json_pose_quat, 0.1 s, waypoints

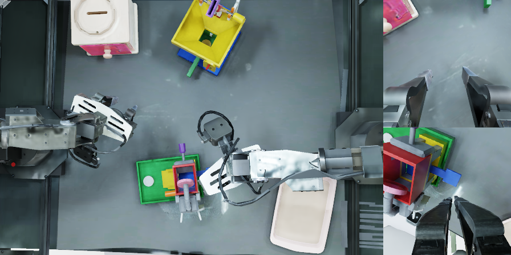R -74 -51 136, -15 26 -95, 44 -85 -30, 0. L 94 190 112, 33 -23 -91, -48 -88 5, 45. Camera 6 -4 876, 5 3 -100, 1 -100 -3
{"right": {"position": [-0.074, -0.051, 0.136], "rotation": [0.145, -0.960, -0.235, 0.042], "gripper": 0.000}, "left": {"position": [0.094, 0.190, 0.112], "rotation": [0.074, 0.949, -0.236, 0.194], "gripper": 0.045}}

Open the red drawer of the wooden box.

{"right": {"position": [-0.073, -0.042, 0.151], "rotation": [0.169, -0.959, -0.225, 0.040]}, "left": {"position": [0.167, 0.228, 0.104], "rotation": [0.024, 0.980, -0.083, 0.182], "gripper": 0.046}}
